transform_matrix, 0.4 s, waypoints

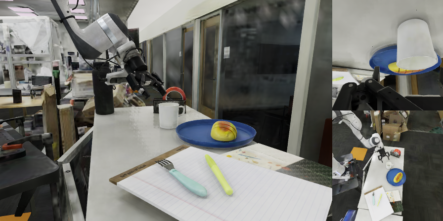R 574 -97 108, 11 -70 -71, 99 16 0, 88. Camera 34 -698 238, 68 70 -22, 72 -70 0
matrix: -0.114 0.987 0.113 0.574 0.701 0.161 -0.695 -0.097 -0.704 0.000 -0.710 0.108; gripper: 0.088

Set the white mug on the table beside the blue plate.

matrix: -0.119 0.985 0.123 0.593 0.685 0.171 -0.708 -0.083 -0.719 0.000 -0.695 0.102
